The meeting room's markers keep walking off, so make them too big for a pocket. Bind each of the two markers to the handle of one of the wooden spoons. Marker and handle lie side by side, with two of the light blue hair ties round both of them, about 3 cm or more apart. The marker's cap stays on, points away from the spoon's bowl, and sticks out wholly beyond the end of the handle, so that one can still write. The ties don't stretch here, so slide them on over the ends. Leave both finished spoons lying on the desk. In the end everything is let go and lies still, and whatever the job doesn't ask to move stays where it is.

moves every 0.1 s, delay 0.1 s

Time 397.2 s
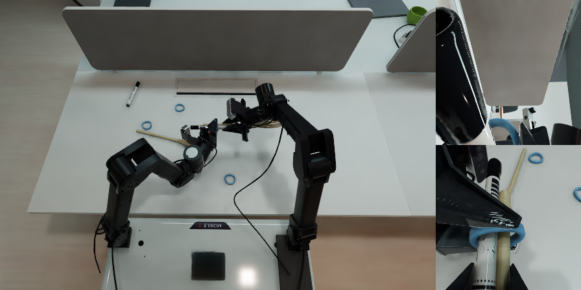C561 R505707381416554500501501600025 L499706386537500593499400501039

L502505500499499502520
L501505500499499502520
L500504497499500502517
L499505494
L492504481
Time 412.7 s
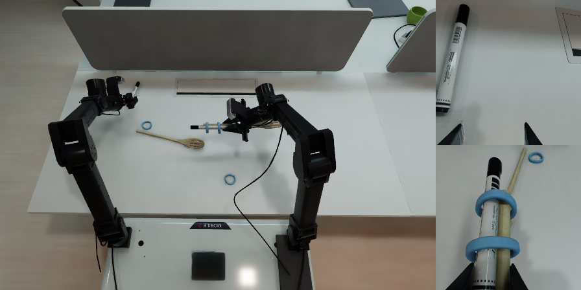C561 R505707381416554500501501600025 L409724425531571563594467490045

L489507506497504508500
L489507504497503508500
L491506502497504509500
L493506502497504510500
L495505501497503508500
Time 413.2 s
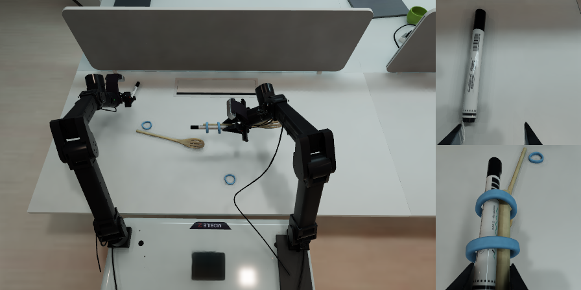C561 R505707381416554500501501600025 L404726428524576560597480486045

L496505500497503508500
L496505500497504509500
L496505501496505511500
L495506501496505512500
L498505499497503508500
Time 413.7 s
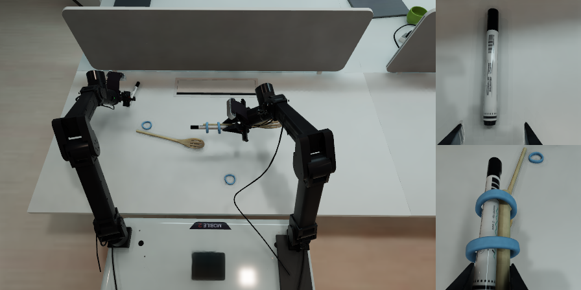C561 R505707381416554500501501600025 L400726430515580558598495482045

L500505498497502503500
L501504498
L501503497
L501503497
L501503497
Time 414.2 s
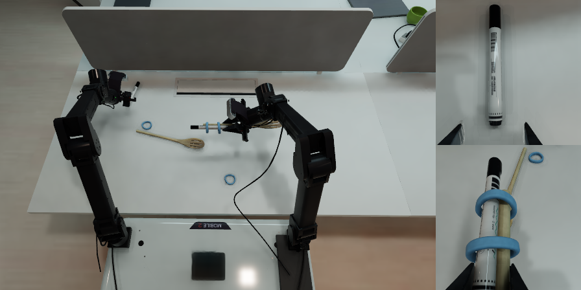C561 R505707381416554500501501600025 L400727430512582556598499480045

L501502498
L501501499
hold
hold
hold
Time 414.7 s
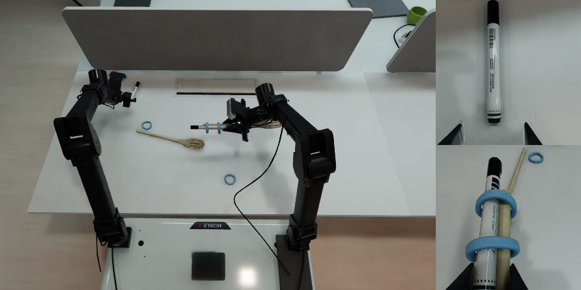C561 R505707381416554500501501600025 L400728430512583555598499479045

R508506509 L501510507493500502493
R516511518500500501490 L501519515485500503494
R522514523 L501528512482500504495
R522513522 L501530504482500504500
R519511521 L499523500488499503500
R519512521500499503490 L498518498492499502500
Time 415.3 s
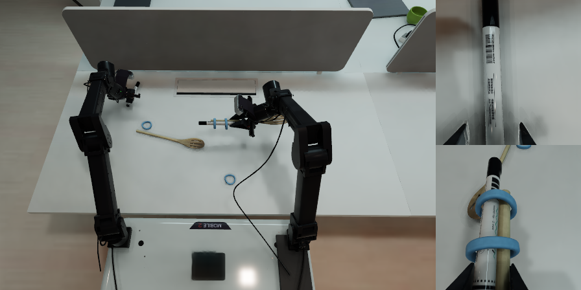C561 R513713390416554501502501600025 L400736437510592539598499479038

R520512521500499503490 L498510498496499502500
R520512521500499503490 L499506498
R519512521 L499503499
R519512520499499503490 L499502499
R518515518499499503490 L498501500500499501483
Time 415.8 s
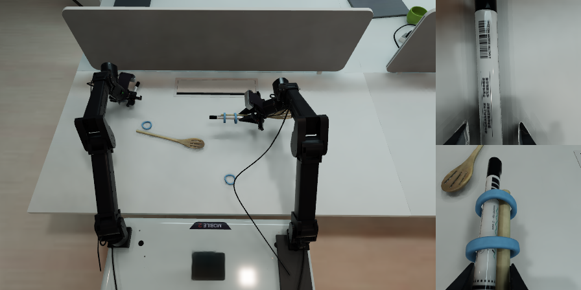C561 R523721402415553501501501600025 L400740436508594534598499479038

R517516516 L498501500500499501483
R513519513 L499500500500500500476
R509520510 L499500500500500500484
R505520505 L499499500500500500486
R502519502 L500498500500500500487
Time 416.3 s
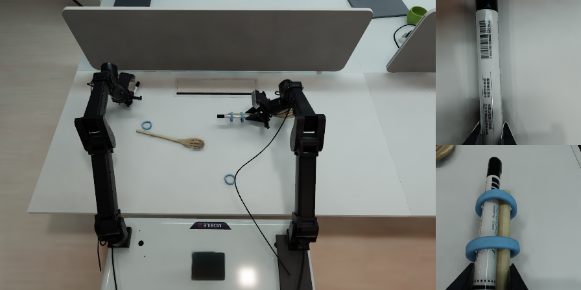C561 R530731409415552500501502600025 L400741436508594534598499479015

R500517501 L499487498500500500487
R500517500 L499476496
R500511500 L506473485500493500490
R500504500 L513473476500487500490
L513475481502487501490
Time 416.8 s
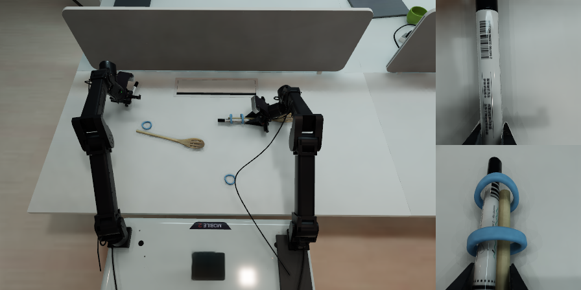C561 R530738410414552499500502600025 L401735431507595532599499483015

R500501499500500502514 L515479483504485501490
R500501499499500502505 L515485476502481500490
L508488484502485500490
R501500499499500500505 L509490486503484501490
R501499499500500500508 L512494480502482501490
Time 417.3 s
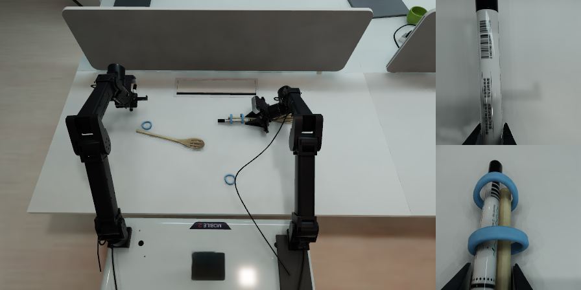C561 R530739409414550499500502600031 L409729421499594533600500505015

R505495500500500500505 L514494474501478501490
R508491500 L516493476503478500490
R513479500 L514495475503477501490
R516470499 L513496475502477501490
R511477498 L507496485502484501490
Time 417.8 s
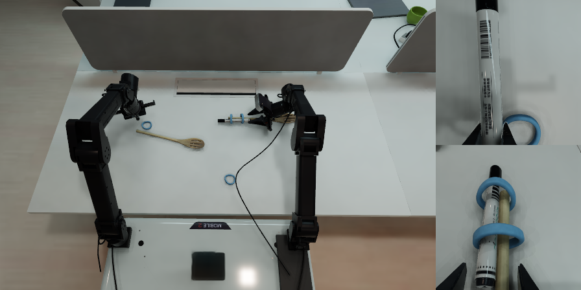C561 R534734410414550500500501600037 L416728408487594531594501535015

R507475497 L505498487502486500490
R504469497 L505500483501484501490
R503466498 L506499483501484501490
R502481497 L511502479501483501490
R502493498 L511505474501480501490
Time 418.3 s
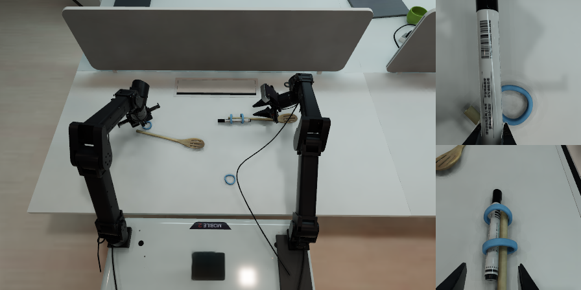C561 R537721410413550500500501600037 L421729400480594529583501555015

L511507473501478502490
L510506478501480502490
R500502499 L504503485501485502490
R500502499 L501502487500485502490
L501502488500485502490
